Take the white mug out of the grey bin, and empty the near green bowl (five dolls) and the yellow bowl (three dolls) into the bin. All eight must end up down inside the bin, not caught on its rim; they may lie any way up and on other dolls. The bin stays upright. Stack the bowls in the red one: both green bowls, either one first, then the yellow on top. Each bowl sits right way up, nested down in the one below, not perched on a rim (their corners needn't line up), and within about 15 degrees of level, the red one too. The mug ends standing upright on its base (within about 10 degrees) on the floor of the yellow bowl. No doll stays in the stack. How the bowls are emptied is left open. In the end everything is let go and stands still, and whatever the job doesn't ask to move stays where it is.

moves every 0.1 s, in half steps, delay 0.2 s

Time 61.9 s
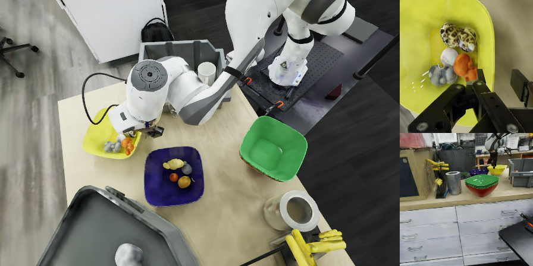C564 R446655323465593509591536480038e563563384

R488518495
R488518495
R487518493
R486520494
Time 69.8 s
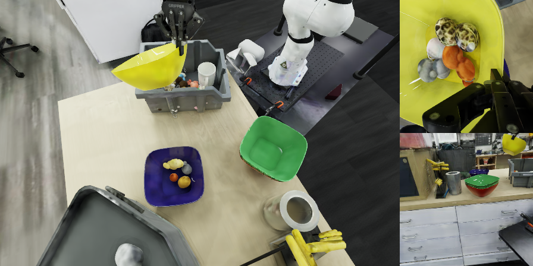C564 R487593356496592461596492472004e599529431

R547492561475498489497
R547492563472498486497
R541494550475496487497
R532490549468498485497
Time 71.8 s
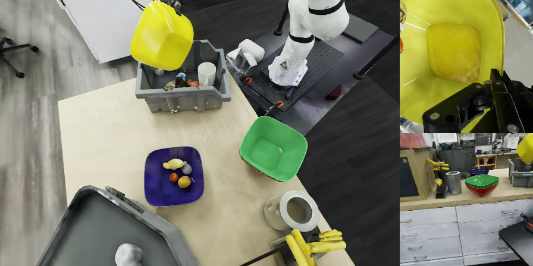C564 R482594400532515406568428512004e561545428

R469492529475500489497
R472490526480500490497
R475486521483502493497
R477486520485502492497
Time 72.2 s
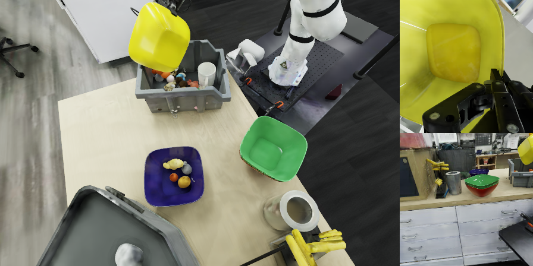C564 R478597404533502406564426521004e552553431

R479486519485502492497
R479486519482502491497
R479488521482502491497
R480488517486502494497
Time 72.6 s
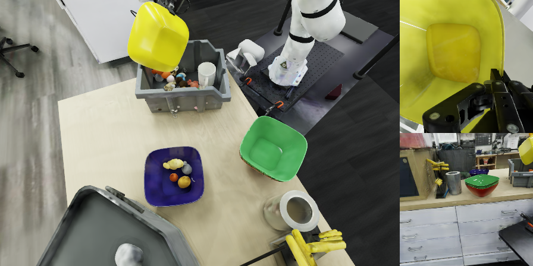C564 R476597407533496406561425525004e549556432

R483488514488502495497
R486484509491502499497
R488482508493502498497
R490480507493502498497
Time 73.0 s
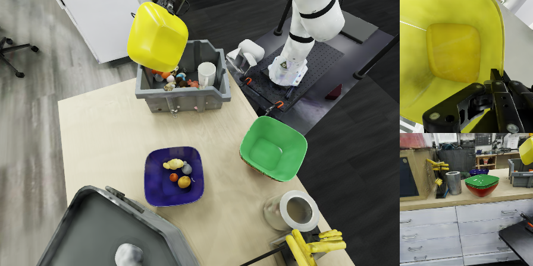C564 R475598408533492406559424527003e547558434

R490482507493502498497
R490482507493502498497
R490482507493502498497
R490482507493502498497
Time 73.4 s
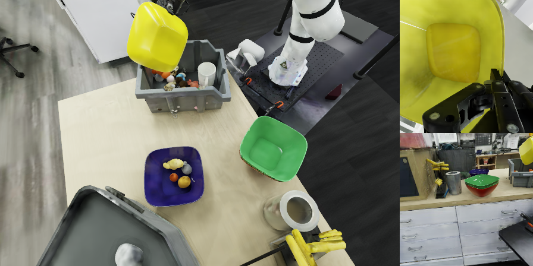C564 R475598408533492406559424527003e547559434

R490484507493502498497
R490484507493502498497
R492486507493502498497
R492488507494502500497
R493490504494502500497
R493490504
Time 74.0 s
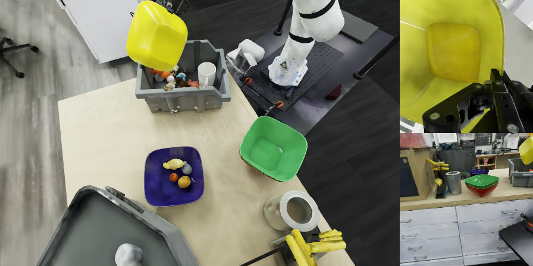C564 R475597408533491406559424528003e547559434

R493490504
R493490504
R493490504
R493492504
R497496503
hold
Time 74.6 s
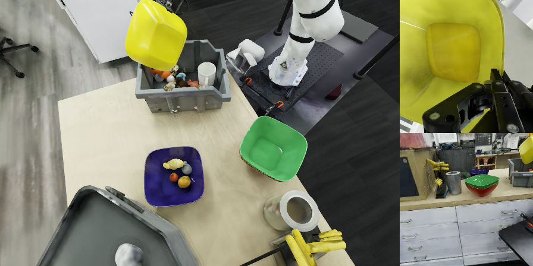C564 R474596409533490406559425529003e546559435

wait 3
R512494486507502502497
R525488473512502505497
R544480453521504508497
R563476434531506511497
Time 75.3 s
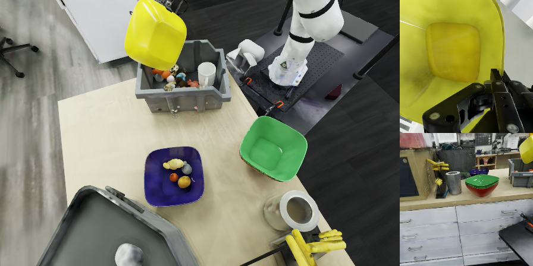C564 R474596409533489406559425530003e546559435

R564476438529508512497
R576474436528508514497
R583480438528510514497
R591486436528510516497
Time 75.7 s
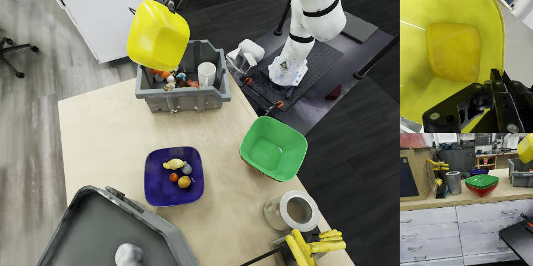C564 R478593401534502406562424521003e555550431

R579492450521510512497
R584492446521508512497
R586496446523508512497
R594500439527508512497
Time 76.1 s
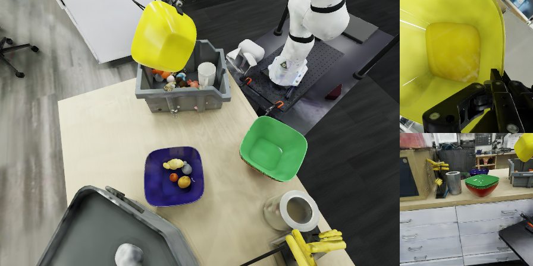C564 R485589392531516406567426509003e570539429

R583500451522506510497
R588496447523506512497
R590500446525506511497
R596504440530506514497
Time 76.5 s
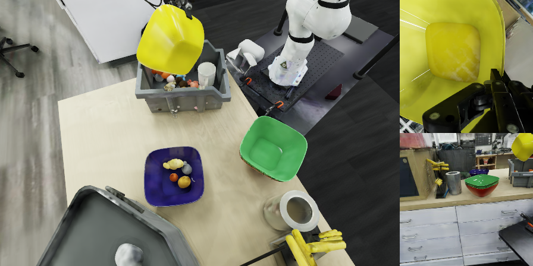C564 R492587385527528408571429500003e584532432

R585506452523504512497
R587508451523504514497
R587512451525504513497
R591518444530504516497
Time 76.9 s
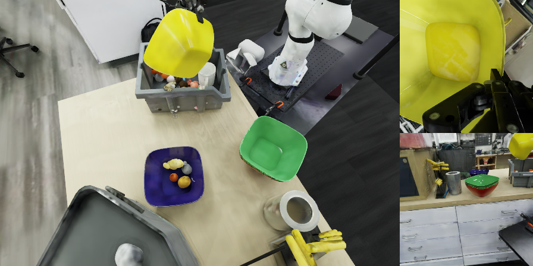C564 R501584375523541411574434489003e601529440

R578518456525502513497
R580520454526502515497
R578524456528504514497
R582530449533504517497
